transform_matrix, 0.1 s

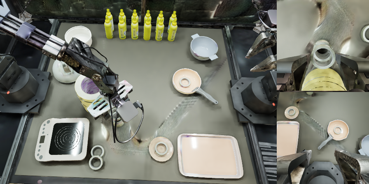R -3 -323 267, -2 51 -86, 100 4 0, 43. L -107 78 85, -16 -14 -98, -71 70 1, 45. Camera -368 2 730, 48 0 -88, 4 -100 2
right matrix: -0.033 0.999 -0.020 -0.003 0.861 0.038 0.507 -0.323 0.507 0.000 -0.862 0.267; gripper: 0.043
left matrix: -0.682 -0.714 -0.157 -0.107 -0.699 0.700 -0.143 0.078 0.212 0.012 -0.977 0.085; gripper: 0.045

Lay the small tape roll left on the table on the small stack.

right matrix: -0.032 0.999 -0.020 -0.003 0.862 0.038 0.506 -0.324 0.506 -0.001 -0.862 0.267; gripper: 0.044
left matrix: -0.683 -0.714 -0.155 -0.106 -0.700 0.700 -0.140 0.081 0.208 0.013 -0.978 0.063; gripper: 0.034
